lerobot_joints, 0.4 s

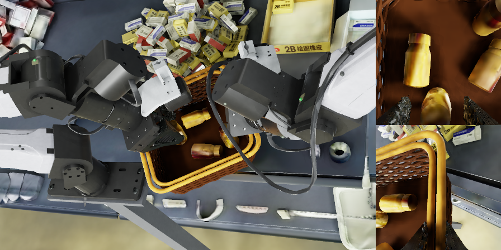R joints 81 83 31 10 21 56, 116 30 75, 47 62 -63, 40 -78 -48, 13. L joints -66 45 27 -48 -2 -6, 79 145 72, 20 -36 -91, -87 -49 0, 47. Camera -255 -194 699, 44 40 -81, 17 -92 -36
{"right_j1.pos": 81.4, "right_j2.pos": 82.7, "right_j3.pos": 30.5, "right_j4.pos": 9.8, "right_j5.pos": 21.0, "right_j6.pos": 56.5, "right_grip.pos": 14, "left_j1.pos": -66.4, "left_j2.pos": 44.8, "left_j3.pos": 27.2, "left_j4.pos": -48.2, "left_j5.pos": -2.5, "left_j6.pos": -5.6, "left_grip.pos": 50}

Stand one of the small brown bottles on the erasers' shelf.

{"right_j1.pos": 81.4, "right_j2.pos": 82.8, "right_j3.pos": 30.5, "right_j4.pos": 9.8, "right_j5.pos": 21.0, "right_j6.pos": 56.5, "right_grip.pos": 0, "left_j1.pos": -66.1, "left_j2.pos": 45.1, "left_j3.pos": 27.2, "left_j4.pos": -47.7, "left_j5.pos": -2.1, "left_j6.pos": -4.8, "left_grip.pos": 49}
